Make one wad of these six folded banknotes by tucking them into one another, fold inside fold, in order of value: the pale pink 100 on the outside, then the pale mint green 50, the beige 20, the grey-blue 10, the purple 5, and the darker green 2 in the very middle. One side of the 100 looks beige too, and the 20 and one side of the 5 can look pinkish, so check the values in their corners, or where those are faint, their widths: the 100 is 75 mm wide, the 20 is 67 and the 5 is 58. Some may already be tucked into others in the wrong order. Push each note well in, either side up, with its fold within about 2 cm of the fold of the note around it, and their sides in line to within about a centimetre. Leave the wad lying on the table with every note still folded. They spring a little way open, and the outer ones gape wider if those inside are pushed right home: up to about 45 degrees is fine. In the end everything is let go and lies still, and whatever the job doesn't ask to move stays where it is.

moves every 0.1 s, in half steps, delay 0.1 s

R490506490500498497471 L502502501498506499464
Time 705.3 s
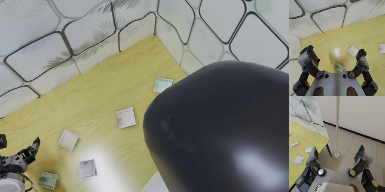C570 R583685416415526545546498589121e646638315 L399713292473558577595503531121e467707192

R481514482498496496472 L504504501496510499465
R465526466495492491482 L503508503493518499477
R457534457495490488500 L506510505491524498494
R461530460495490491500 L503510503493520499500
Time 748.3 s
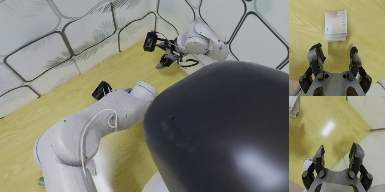C570 R515743382452587512524500597083e613675335 L476750334465591522555501584082e460638276

L551474495500538500500
L549486494500538500500
L552492493500540500500
L552498493498540499500
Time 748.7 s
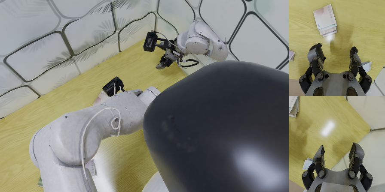C570 R515743382452587512524500597083e613675335 L486745334472591531575501566082e462631277

L550502492497540500500
L548502492499540502500
L548502492500540500500
L546502491500538500500
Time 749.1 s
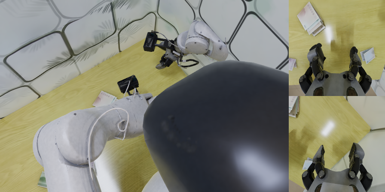C570 R515743382452587512524500597083e613675335 L496744333483591537591500541082e465628277

L546504491499538502500
L548504492499540502500e503504503
L546502494502540501500e494510501
L550504489498536499500
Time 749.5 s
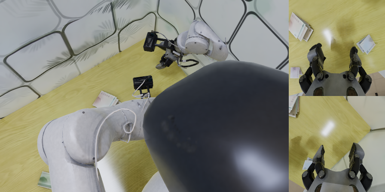C570 R515743382452587512524500597083e613675335 L506744333493591542599501513082e468626278

L551506488498538499500
L548504492500540500500e502508501
L545504493499540502500e493514502
L550504492498536499500
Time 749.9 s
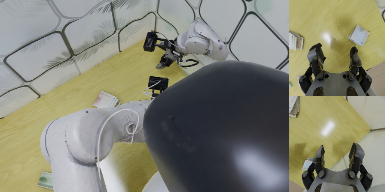C570 R515743382452587512524500597083e613675335 L516745331506591542599501484082e469627278

L551502495500538500500
L545508496502538501500e503518503
L537512499502534501500e490530502
L531512494497520497500
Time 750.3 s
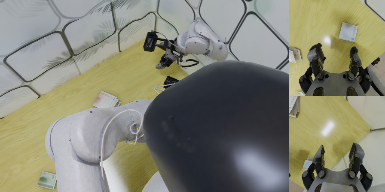C570 R515743382452587512524500597083e613675335 L526746330517591539590502457082e470628279

L525510498498516499500
L523510498500516500500
L518512497500514500500e484532500
L515510497500512500500e476538498
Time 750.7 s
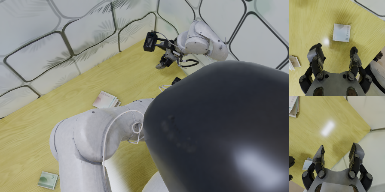C570 R515743382452587512524500597083e613675335 L530748330522591536584501445082e471631279

L515510497500508497500
L513506497498506499500
L511506499500506500500
L511508499500510500500e488526498
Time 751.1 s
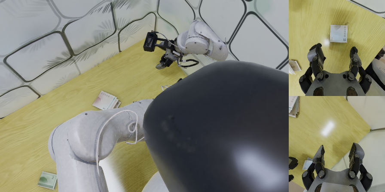C570 R515743382452587512524500597083e613675335 L533749329524591534580501441082e468636279

L513508497500510500500e483532496
L510504498
L507502498
hold
